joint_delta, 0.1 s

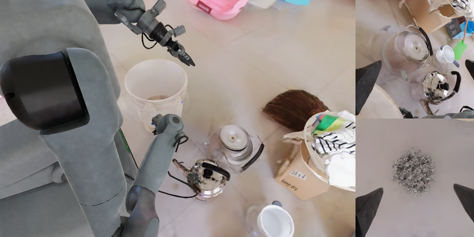R joints -70 60 -12 107 -51 -33 -66, 205 -69 73, 1 23 -97, 99 11 4, 85. L joints 47 -32 2 -135 -119 28 -42, 391 24 448, 48 -65 -59, -26 -75 61, 93. Camera 51 -459 913, 29 50 -82, 87 -50 0

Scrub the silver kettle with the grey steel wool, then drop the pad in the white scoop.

R503505496489499506505499 L499501500500500499502499
